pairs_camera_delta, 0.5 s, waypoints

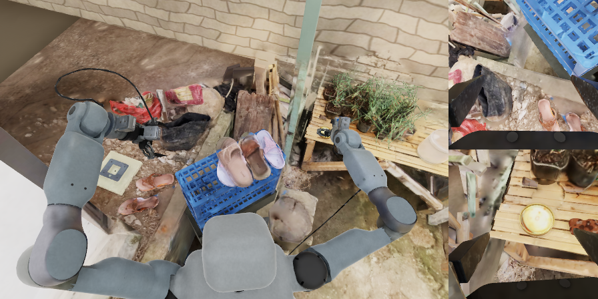R 545 -97 1379, 11 -20 97, 99 11 -9, 101. L -207 -26 957, 55 19 81, -4 98 -20, 100. Camera 1217, -3 -54 -84

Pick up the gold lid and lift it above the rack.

R: position x=+7 y=-5 z=+25 rotation rx=-1.5 ry=+1.1 rz=+0.8 | L: position x=+18 y=-13 z=-20 rotation rx=+0.8 ry=+2.4 rz=-1.1 grip=+1
